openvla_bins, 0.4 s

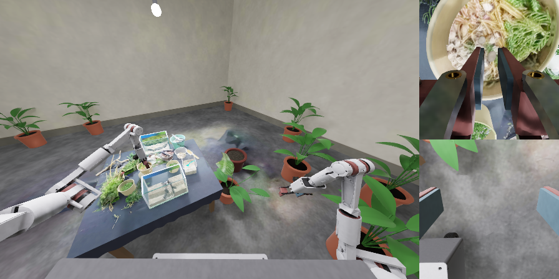R 411 290 614, -1 63 78, 100 3 -2, 78. L -444 188 838, 1 80 60, -53 -50 69, 13. Base. Camera 716, 0 -84 -55

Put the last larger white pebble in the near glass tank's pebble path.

128 128 128 128 128 128 255 128 128 128 128 128 128 5 128 128 128
